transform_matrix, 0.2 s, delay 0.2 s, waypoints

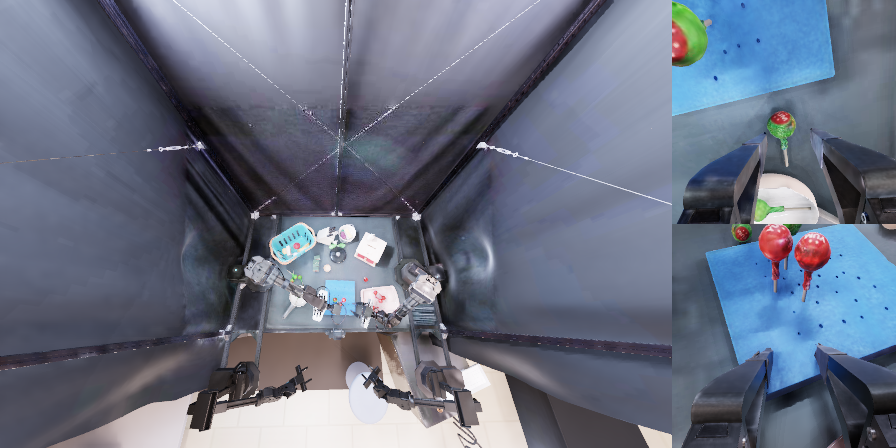R -192 -91 29, 35 82 -45, 93 -37 3, 31. L -183 105 50, 0 2 -100, -97 23 0, 34. Camera -252 44 1246, 44 -3 -90, 0 -100 3
right matrix: 0.139 0.928 0.345 -0.192 0.430 -0.370 0.823 -0.091 0.892 0.034 -0.451 0.029; gripper: 0.031
left matrix: -0.226 -0.974 0.003 -0.183 -0.974 0.226 0.024 0.105 -0.024 0.002 -1.000 0.050; gripper: 0.034

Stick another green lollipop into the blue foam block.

right matrix: 0.139 0.936 0.324 -0.200 0.440 -0.351 0.827 -0.091 0.887 0.027 -0.460 0.027
left matrix: -0.221 -0.975 0.005 -0.177 -0.975 0.221 0.037 0.109 -0.037 0.003 -0.999 0.026; gripper: 0.033
